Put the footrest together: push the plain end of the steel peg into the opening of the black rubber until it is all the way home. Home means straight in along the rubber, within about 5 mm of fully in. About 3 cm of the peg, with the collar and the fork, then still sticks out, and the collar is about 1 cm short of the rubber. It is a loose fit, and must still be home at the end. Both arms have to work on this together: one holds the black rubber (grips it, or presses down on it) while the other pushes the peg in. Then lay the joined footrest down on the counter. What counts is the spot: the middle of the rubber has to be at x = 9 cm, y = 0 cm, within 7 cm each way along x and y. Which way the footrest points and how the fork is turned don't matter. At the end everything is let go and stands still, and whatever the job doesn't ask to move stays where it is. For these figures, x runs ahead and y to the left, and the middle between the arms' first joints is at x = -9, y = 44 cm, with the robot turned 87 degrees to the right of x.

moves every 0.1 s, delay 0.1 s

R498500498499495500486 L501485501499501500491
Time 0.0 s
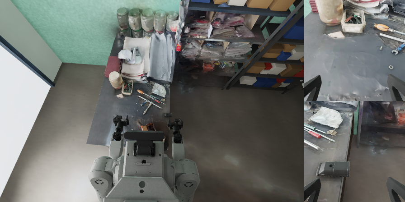C565 R561820352501540592600498500089e552804194 L440815359505536593600498496089e438805200

R497499496497491500486 L501470501499502500491
R497499495496488500492 L501456503500503501495
R502499497498493499500 L500468504
R500501497498493499486 L499471503500502501491
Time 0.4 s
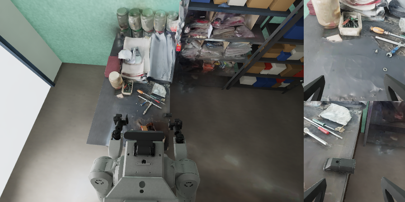C565 R559819351490543590599498511074e559803193 L441805359507539592600498493080e437806202

R497502496497490500486 L502468502499503500491
R496502495496488500492 L504459502499504500494
R502500497498493499500 L501466504502502500500
R500500497498492499487 L503470502501503501490
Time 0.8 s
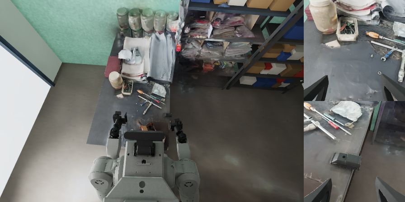C565 R558820350480546586597499524059e569802194 L442794359511541591599498489070e434808207

R496501496497490500487 L508469499499504500490e483504517
R498502495496488499492 L510463499498505500495e481506523
R501501498498493498500 L506467502502503501500
R501502498498493498500 L514476500501504501500
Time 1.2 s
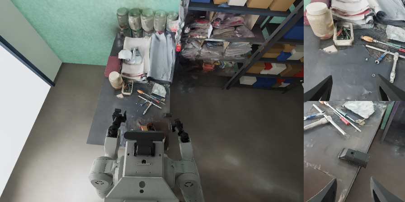C565 R556820347468549581593500537045e578800195 L445783359515543589599498484059e428809214

R498503496497490499500 L526482495499506501500
R498504495496487499500 L535479493497509502500e400482532
R500503497497488498500 L539482493498510503500e409481536
R500502497497489498500 L548489492498512503500e425483537
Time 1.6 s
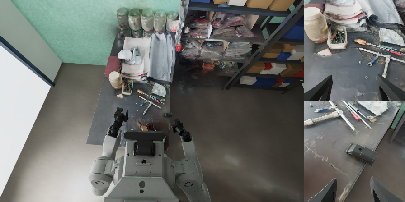C565 R555821345458553574587500550045e588797197 L451778358519543588598497481059e415808220

R499502496497488498500 L555499490497514503500e441485535
R500502498498492498500 L540501492498511503500e454486528
R500502499498493498500 L532505498499510503500e463488527
R497502497498491499500 L526508504500509502500
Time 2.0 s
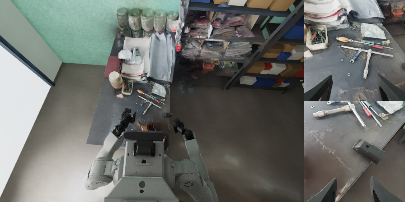C565 R554821344450557565579500561045e598794201 L468778354531546583594498466059e398804230

R497503496497488498500 L530512505500510501500
R501502499499492498500 L519509504500506501500e478490523
R500501500499492498500 L519509506500507501500e472487529
R497502497498490498500 L521512509500511502500
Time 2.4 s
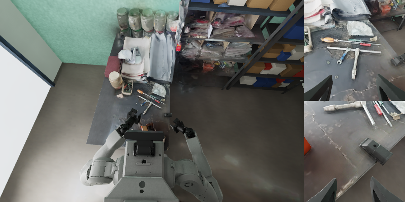C565 R553822342443560557571500571045e606791205 L480783354540548578589498455059e392802239

R497503495497488497500 L525515513500512502500
R502500500500493497500 L516509509500507501500
R501501500500492497500 L517508509500508501500e481486533
R498503496498488497500 L521512511500511501500e478482541
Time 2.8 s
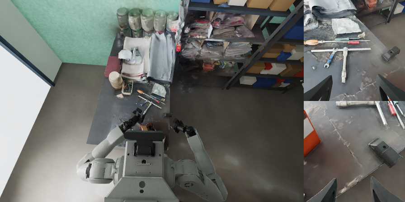C565 R552822341438563547561500579045e613788210 L488788356550549571582499443059e385798250

R498504496497488497500 L526514512499513501500e479481545
R502500500499488496500 L522515518500513502500e486483545
R500501498499486496500 L525514518501515502500
R498502497499488496500 L520510515501512502500
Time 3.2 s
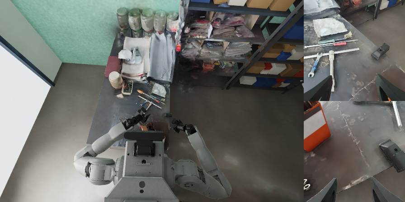C565 R550823338433566534546501589045e620784216 L499795358562551559570498429059e380793264

R501501500500489495500 L518511516501512502500
R499501497500486495500 L522514515501514501500e499486538
R499502497499488497500 L519511512500511501500e498486533
R502500501500488496500 L517509516501512501500e502487534
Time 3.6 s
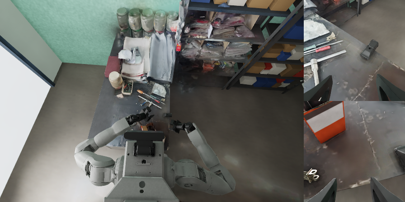C565 R547824335432570520529501596045e626780223 L509802360571554546555498417059e381789276

R500501498500486495500 L522511517501516501500
R499501499500489496500 L514509516502510501500
R501500501501489496500 L517509514501511501500
R499502498501485495500 L525513509501516500500
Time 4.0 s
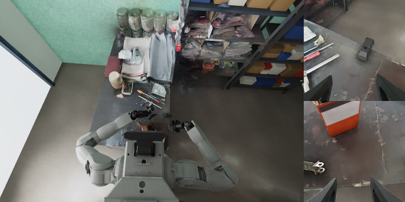C565 R547825333433574508513501599045e630777231 L516808364577555532539499408059e383785288

R498501499500489497500 L517512511501511501500
R501498503501490497500 L515508516502510500500
R500500500502486495500 L522512510501516500500
R497502495501482494500 L523524514501518503500
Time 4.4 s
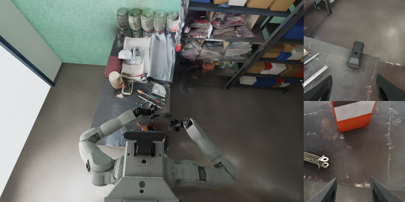C565 R545826331437577496495501600045e632776237 L524814364582556515520499402059e389784297

R497499499502482495500 L526521514501518502500
R499499502503485495500 L526520513501511500500
R499500502503488496500 L525522512502504499500
R498500500502489497500 L523528506
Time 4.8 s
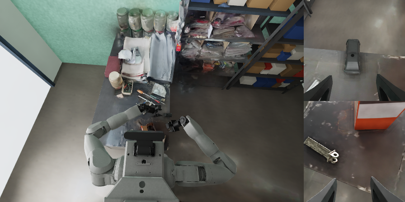C565 R544826328445582483472501596045e632775245 L533824369582558500500500400059e398782307

R499500500501493498500 L516522500
R498501500502490497500 L508508500
R497502497503485496500 L502499501
R494502496503482496500 L499497503
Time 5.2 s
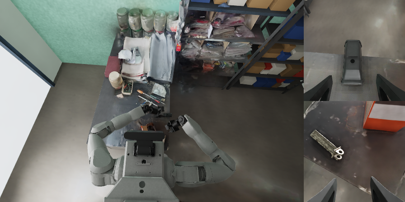C565 R543827326452585476458501591045e632775249 L539832368581558498499499400059e405785308

R495501499504482496500e500495524 L499498503
R495501499505482496500e501492525
R498500499505481495500
R499498501506481495500
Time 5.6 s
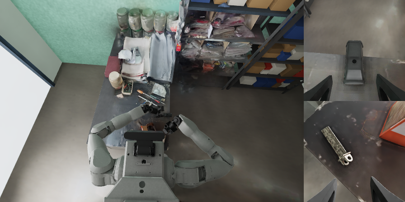C565 R541829322464588468436502577045e631775256 L538831369582558499499499400059e405785308

R496500499505482497500
R493502495505482498500e500492520
R494503495505482497500e503489521
R498502498507480496500
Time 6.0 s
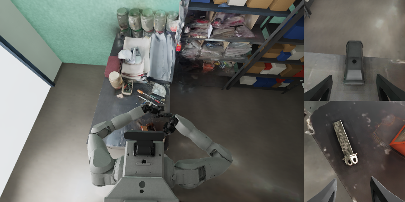C565 R539831319477591466419501558045e630775262 L538831369582558499499500400059e405785308

R499498505508482498500
R498499503504489499500
R496503497502492499500e503490513
R497504496502492499500e505487514
